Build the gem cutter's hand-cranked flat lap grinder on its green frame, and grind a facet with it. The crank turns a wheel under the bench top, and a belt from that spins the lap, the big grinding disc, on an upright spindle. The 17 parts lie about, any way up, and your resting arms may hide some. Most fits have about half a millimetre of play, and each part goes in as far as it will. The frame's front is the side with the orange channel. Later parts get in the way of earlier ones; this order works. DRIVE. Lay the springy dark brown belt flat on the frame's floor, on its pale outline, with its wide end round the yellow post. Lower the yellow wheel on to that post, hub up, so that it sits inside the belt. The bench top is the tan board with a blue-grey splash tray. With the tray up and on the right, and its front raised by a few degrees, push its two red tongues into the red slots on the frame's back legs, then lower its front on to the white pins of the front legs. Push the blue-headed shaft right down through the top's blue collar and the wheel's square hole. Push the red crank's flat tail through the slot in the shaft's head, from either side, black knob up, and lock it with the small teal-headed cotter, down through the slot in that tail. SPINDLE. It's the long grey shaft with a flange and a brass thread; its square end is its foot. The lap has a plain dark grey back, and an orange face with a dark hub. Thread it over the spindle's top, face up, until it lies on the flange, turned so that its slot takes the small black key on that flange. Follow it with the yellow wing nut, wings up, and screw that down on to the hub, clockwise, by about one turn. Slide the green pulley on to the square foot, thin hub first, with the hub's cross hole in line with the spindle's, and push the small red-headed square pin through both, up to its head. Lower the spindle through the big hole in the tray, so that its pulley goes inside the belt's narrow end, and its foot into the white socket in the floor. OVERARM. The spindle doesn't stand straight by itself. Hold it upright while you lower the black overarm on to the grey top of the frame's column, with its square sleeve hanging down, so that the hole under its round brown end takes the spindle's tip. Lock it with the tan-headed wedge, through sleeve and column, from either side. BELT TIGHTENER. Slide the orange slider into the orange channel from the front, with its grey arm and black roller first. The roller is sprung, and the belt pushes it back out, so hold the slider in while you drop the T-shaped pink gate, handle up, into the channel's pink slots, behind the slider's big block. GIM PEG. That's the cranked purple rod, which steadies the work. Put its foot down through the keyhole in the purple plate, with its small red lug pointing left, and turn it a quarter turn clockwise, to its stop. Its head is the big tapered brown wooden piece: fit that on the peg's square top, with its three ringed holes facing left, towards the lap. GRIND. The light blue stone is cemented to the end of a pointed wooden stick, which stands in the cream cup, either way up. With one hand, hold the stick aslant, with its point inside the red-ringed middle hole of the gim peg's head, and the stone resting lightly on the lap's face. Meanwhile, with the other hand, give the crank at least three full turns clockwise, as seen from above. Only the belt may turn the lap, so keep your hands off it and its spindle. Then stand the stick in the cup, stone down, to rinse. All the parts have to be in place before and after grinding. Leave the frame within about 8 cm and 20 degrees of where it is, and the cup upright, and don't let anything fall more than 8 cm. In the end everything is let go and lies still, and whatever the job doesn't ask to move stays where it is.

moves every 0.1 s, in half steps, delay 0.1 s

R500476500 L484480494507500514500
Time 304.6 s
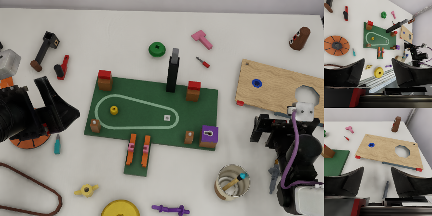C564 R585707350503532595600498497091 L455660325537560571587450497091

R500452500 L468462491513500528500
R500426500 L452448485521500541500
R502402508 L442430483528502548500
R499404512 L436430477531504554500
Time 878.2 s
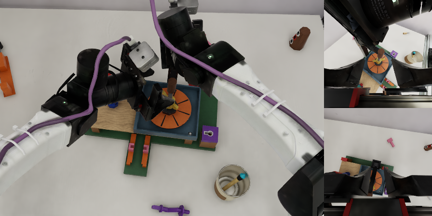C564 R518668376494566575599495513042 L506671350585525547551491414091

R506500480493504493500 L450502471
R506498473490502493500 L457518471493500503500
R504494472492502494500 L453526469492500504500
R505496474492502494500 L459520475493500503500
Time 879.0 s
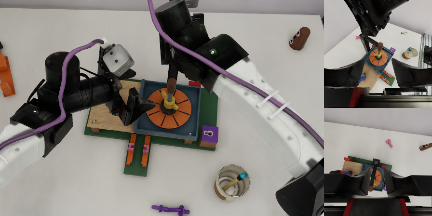C564 R518662373496566575599493512041 L496666345585523547550493414091

R507496476493502496500 L486524493493498503500
R507492476492502497500 L486524493493498503500
R507492478494502498500 L487520494495498504500
R508498484 L493510496
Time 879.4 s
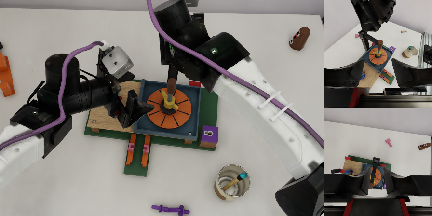C564 R518659372496566575599493511041 L495669344585525547550491414091

R508508484493502496500
R507510486493500496500
R507508486495500497500
R506506487
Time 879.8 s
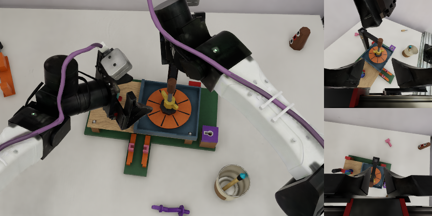C564 R518659371496566575599493511041 L495669344585526547550491414091

R505506489
R505506489
R504504493
R503502495
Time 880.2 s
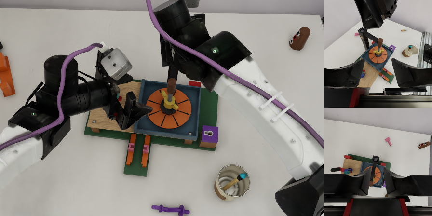C564 R518660370497568574599492511041 L495669344585526547550491414091

R503500495
R502500497
R502500497
R503498499
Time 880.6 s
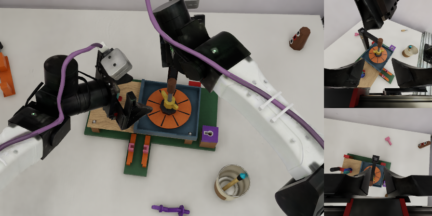C564 R518661370497568573599492511041 L495669344585526547550491414091

R501494498
R500490500
R502490501
R500494500
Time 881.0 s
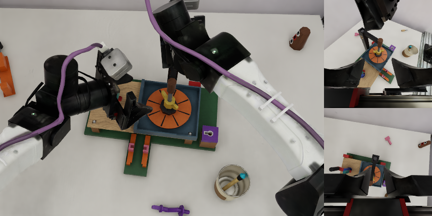C564 R519661369497568573599492511041 L495669344585526547550491414091

R500496500
hold
hold
hold
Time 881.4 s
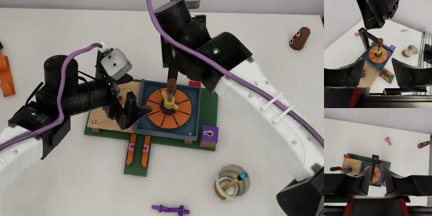C564 R519660369497568573599492511041 L495669344584526547551491414091

hold
R529510507494500491500 L517494507491500506500
R556518513488500482500 L536488514482500512500
R580526517483500474500 L550480522476500518500
R596534518479498469500 L557484519476502522500
R600538516478494468500 L550504507471502526500
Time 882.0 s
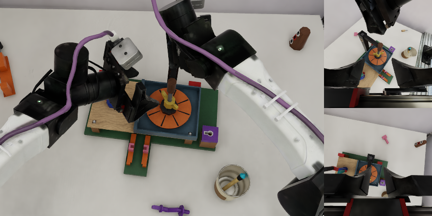C564 R527662370504571570598485510041 L501664347583533545551489414091

R595544513473492468500 L543520500466500530500
R563540506477490477500 L528524497473500525500
R563546499474488478500 L512522496482498517500
R567552497471488478500 L497522493488498511500
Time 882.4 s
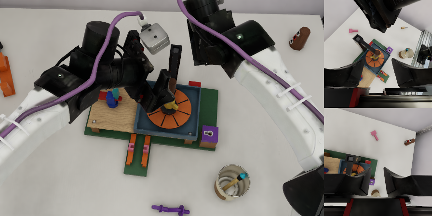C564 R540664372512575565596474511041 L506665347579547540551484416091

R580560496466488475500 L497510498494498506500
R565554496471490478500
R568554492470490480500 L505498503
R568560488466488479500 L507496504
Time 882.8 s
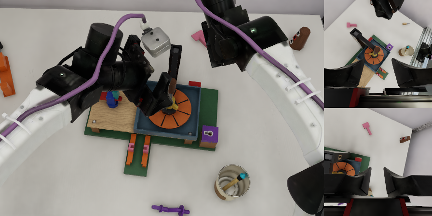C564 R551667372519579559593467515041 L505667346577550539553483417091

R580566484461486479500 L507494504
R565556486468488483500 L507496504
R569558483465488484500 L504498501
R568558478464488486500
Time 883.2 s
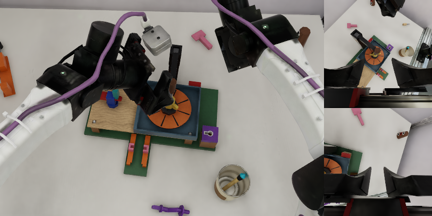C564 R561671371524583551590461521041 L506666347577550539553484417091

R579558476460486485500
R562554479465488488500
R568554473463488490500
R566558470461486491500
